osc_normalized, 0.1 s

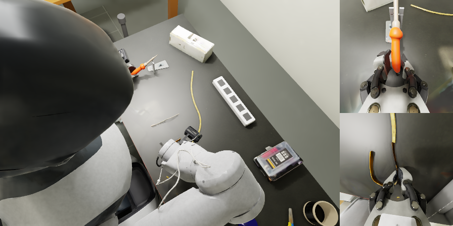R 312 -57 12, 26 10 -96, 36 -93 0, 3. L 312 421 44, 85 -11 -51, -13 -99 1, 24. Camera 161 -199 970, 19 34 -92, 87 -50 0

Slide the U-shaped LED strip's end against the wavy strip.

[0.000, 0.000, 0.000, 0.000, 0.000, 0.000, 1.00, -0.001, 0.002, -0.004, 0.000, 0.000, 0.000, 1.00]
